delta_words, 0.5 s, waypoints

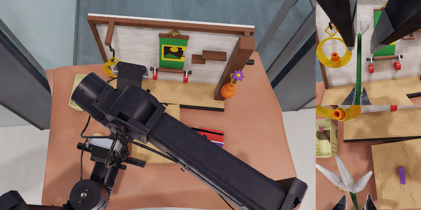R -80 579 217, -10 89 44, 98 17 -12, 22. L -95 627 189, 27 0 96, 96 0 -27, 4. Camera 813, -1 93 37, 100 1 0

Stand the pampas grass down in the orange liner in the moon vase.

R left 3 down 5 away 1 tipnear 1 close 22 L right 1 tipaway 0 close 4
